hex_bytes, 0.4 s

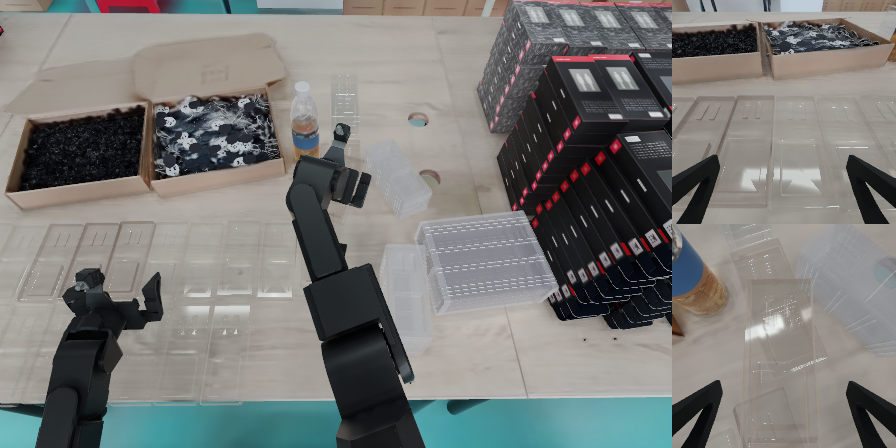R 13 656 511, 20 82 54, 94 0 -34, 97. L -370 680 303, -3 36 93, 100 1 3, 99. Camera 764, 1 85 53, 100 -2 0

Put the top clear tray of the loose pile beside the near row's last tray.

7927FC8A37FA7ED7FD00680080080080080080001A
